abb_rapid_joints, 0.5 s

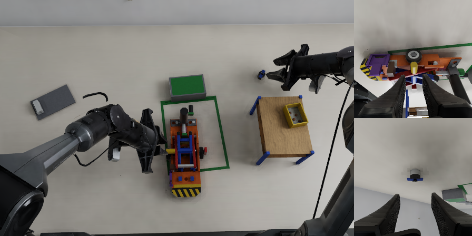R joints -18 134 -98 53 60 74, 508 -312 69, 38 60 -71, -86 52 -2, 50. L joints -30 104 -55 -44 40 -89, 256 37 86, 1 -49 -87, 100 1 1, 27. Camera 3 3 850, 41 -1 -91, -2 -100 0
T_ROB_R: MoveAbsJ [-18.5,134.0,-97.5,52.6,59.7,73.7], vmax, fine, tool0;
T_ROB_R: g_MoveTo 50.1;
T_ROB_L: MoveAbsJ [-30.2,104.3,-55.4,-43.9,40.4,-89.2], vmax, fine, tool0;
T_ROB_L: g_MoveTo 26.9;

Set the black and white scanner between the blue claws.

T_ROB_R: MoveAbsJ [-18.7,136.3,-96.2,54.4,57.8,70.9], vmax, fine, tool0;
T_ROB_R: g_MoveTo 50.5;
